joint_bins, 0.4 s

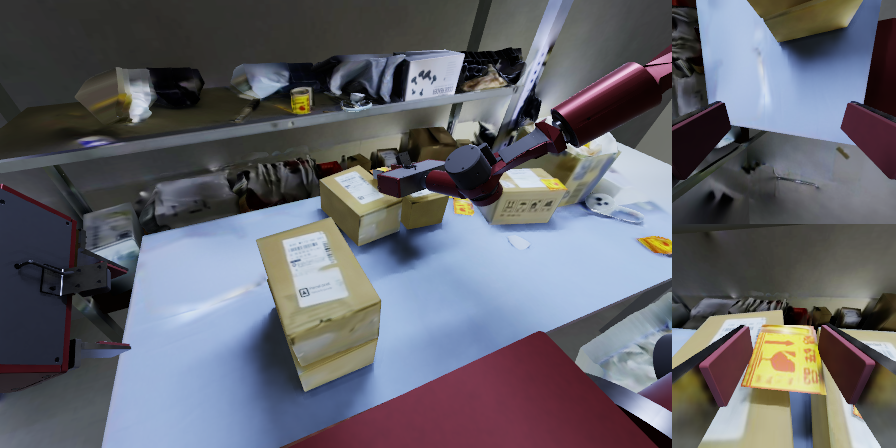R joints 27 63 -52 -109 8 52 130, 658 -388 149, 92 14 -36, 14 -99 -3, 52. L joints -85 80 61 -129 11 -30 -122, 367 157 249, 30 -25 -92, -95 -1 -31, 92. Torso joints 387. Base. Head -22 42. Camera 90 -22 556, 69 -27 -67, -37 -93 0

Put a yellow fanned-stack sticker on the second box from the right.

130 134 129 131 131 117 126 134 128 128 128 128 128 128 128 254 128 128 128 128 128 128
